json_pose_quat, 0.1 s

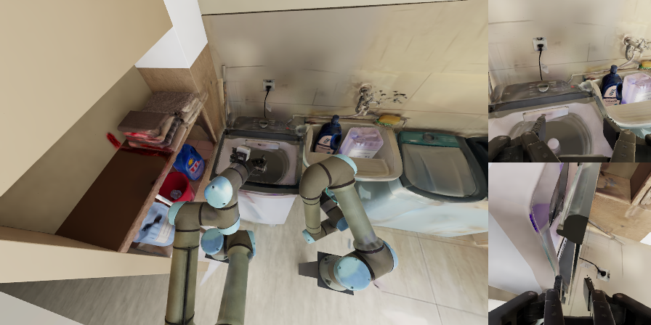R 449 -133 106, 77 63 -5, -13 24 96, 30. L 339 144 480, 83 -17 -53, -20 -98 0, 72. Camera -57 42 1073, 50 20 -84, 21 -97 -10
{"right": {"position": [0.449, -0.133, 0.106], "rotation": [0.375, 0.218, 0.691, 0.578], "gripper": 0.030}, "left": {"position": [0.339, 0.144, 0.480], "rotation": [0.049, 0.870, -0.089, 0.482], "gripper": 0.072}}

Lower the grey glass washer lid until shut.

{"right": {"position": [0.450, -0.152, 0.133], "rotation": [0.382, 0.228, 0.689, 0.572], "gripper": 0.052}, "left": {"rotation": [0.048, 0.871, -0.088, 0.482]}}
